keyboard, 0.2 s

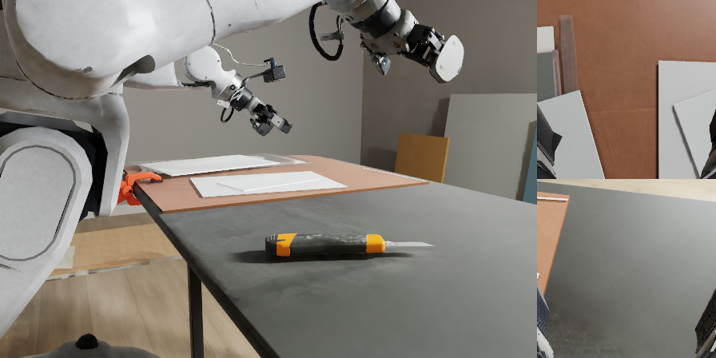R 230 -32 693, 67 58 47, 55 3 -83, 120. L 31 84 1104, 76 62 21, 31 -6 -95, 120. Camera 189, 0 18 98, 100 1 0

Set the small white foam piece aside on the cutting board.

L> d9 r6 s23 k5 q3
